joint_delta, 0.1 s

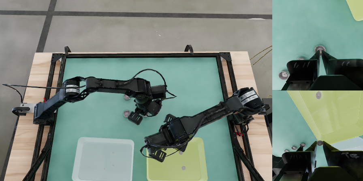R joints 21 111 91 -62 12 -133, -112 -75 106, 14 20 -97, -89 45 -3, 16. L joints 7 135 111 -60 7 38, 32 -19 32, -11 -13 -98, -85 53 2, 5. Camera -300 12 1017, 41 1 -91, 0 -100 -1

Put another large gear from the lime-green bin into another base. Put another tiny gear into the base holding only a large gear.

R500500500500500500495 L497507489523495494495
